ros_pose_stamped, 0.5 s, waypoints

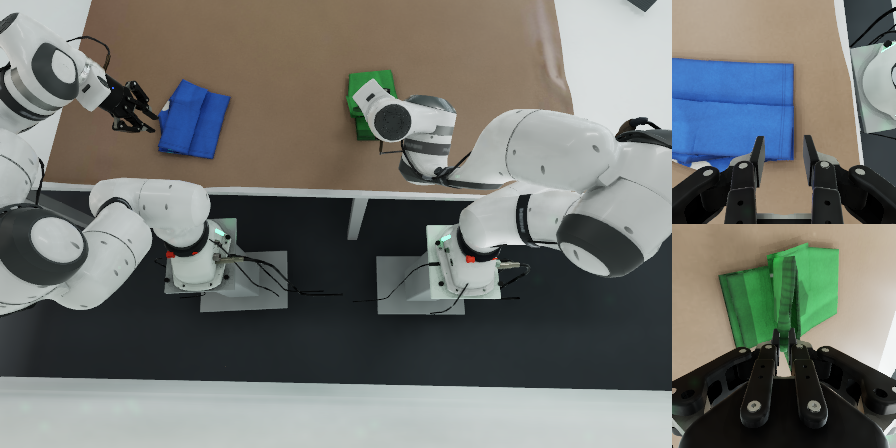R 317 -127 126, 57 -3 -82, 82 -4 57, 11. L 254 487 155, -4 -37 -93, -99 11 -1, 36. Camera -266 -4 1055, 27 -1 -96, 2 -100 1
right_pose: {position: {x: 0.3172, y: -0.1272, z: 0.1258}, orientation: {x: 0.691, y: 0.658, z: 0.207, w: 0.216}}
right_gripper: {position: 0.0113}
left_pose: {position: {x: 0.2540, y: 0.4869, z: 0.1553}, orientation: {x: 0.653, y: -0.733, z: 0.129, w: 0.140}}
left_gripper: {position: 0.0362}

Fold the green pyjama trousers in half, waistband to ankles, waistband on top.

right_pose: {position: {x: 0.3052, y: -0.1187, z: 0.0685}, orientation: {x: 0.688, y: 0.661, z: 0.208, w: 0.217}}
right_gripper: {position: 0.0037}
left_pose: {position: {x: 0.2544, y: 0.4873, z: 0.1553}, orientation: {x: 0.654, y: -0.732, z: 0.125, w: 0.143}}
left_gripper: {position: 0.0366}
